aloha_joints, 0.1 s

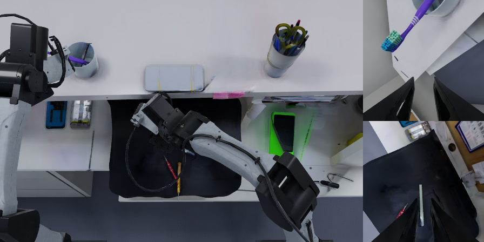R joints 49 118 91 -38 3 -15, 329 57 101, 32 29 -90, 87 -47 16, 25. L joints -5 96 110 -78 -28 57, 376 358 323, 43 44 -79, -68 -42 -60, 39. Camera -2 10 1049, 36 -1 -93, 0 -100 1
[-0.090, 1.678, 1.918, -1.354, -0.497, 1.000, 0.40, 0.859, 2.053, 1.587, -0.659, 0.052, -0.264, 0.25]

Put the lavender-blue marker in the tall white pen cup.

[-0.090, 1.678, 1.918, -1.354, -0.497, 1.000, 0.41, 0.870, 2.102, 1.602, -0.631, -0.002, -0.295, 0.26]
